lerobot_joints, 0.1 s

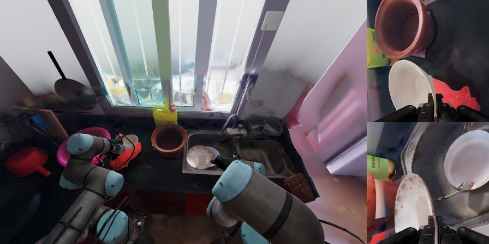R joints 52 -98 156 -144 -38 -190, 402 -179 228, 46 64 -62, -28 -56 -78, 6. L joints 76 -134 136 -124 -88 -93, 345 360 420, 51 -9 -86, -84 15 -52, 7. Camera -99 0 1113, 70 3 -72, 5 -100 1
{"right_j1.pos": 51.5, "right_j2.pos": -98.0, "right_j3.pos": 155.7, "right_j4.pos": -144.3, "right_j5.pos": -38.0, "right_j6.pos": -189.9, "right_grip.pos": 7, "left_j1.pos": 76.1, "left_j2.pos": -134.0, "left_j3.pos": 136.5, "left_j4.pos": -123.5, "left_j5.pos": -88.2, "left_j6.pos": -93.3, "left_grip.pos": 8}

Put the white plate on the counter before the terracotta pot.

{"right_j1.pos": 56.0, "right_j2.pos": -111.8, "right_j3.pos": 158.4, "right_j4.pos": -123.4, "right_j5.pos": -38.8, "right_j6.pos": -202.9, "right_grip.pos": 0, "left_j1.pos": 76.1, "left_j2.pos": -134.0, "left_j3.pos": 136.5, "left_j4.pos": -123.5, "left_j5.pos": -88.2, "left_j6.pos": -93.3, "left_grip.pos": 0}
